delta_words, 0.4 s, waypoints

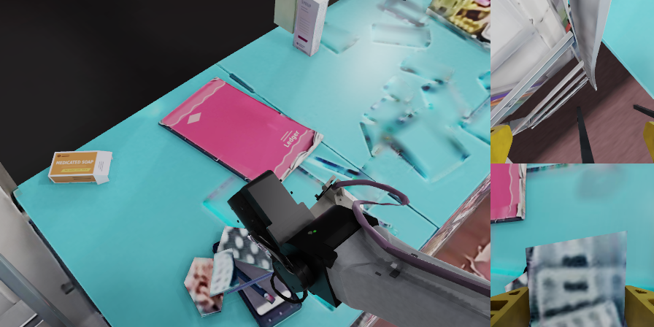R 82 591 310, 14 82 56, 76 27 -59, 63. L -397 391 179, -2 90 43, 100 -1 6, 94. Camera 698, 0 79 61, 100 0 0

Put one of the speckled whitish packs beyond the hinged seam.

R right 129 up 7 away 101 tipnear 3 ccw 15 tipright 6 close 6
